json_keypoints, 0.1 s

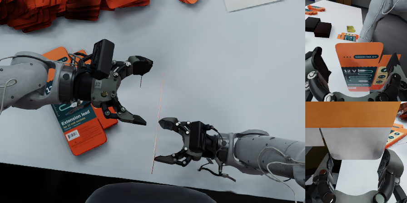R 304 -1 134, 0 100 0, 98 0 -21, 91. L 368 24 400, 3 -100 -1, -98 -3 21, 111. Camera 193 -2 1316, 17 2 -98, 13 -99 0
{"right": {"points": [304.5, -120.8, 133.4, 249.6, -1.1, 145.6, 358.5, -0.6, 121.9]}, "left": {"points": [364.6, 144.3, 401.4, 303.6, 22.6, 414.1, 431.8, 26.2, 386.0]}}

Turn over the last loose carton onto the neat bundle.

{"right": {"points": [304.6, -120.8, 133.4, 254.7, -1.0, 144.5, 353.8, -0.6, 123.0]}, "left": {"points": [361.9, 125.1, 401.6, 299.9, 3.6, 414.8, 429.1, 6.7, 385.9]}}
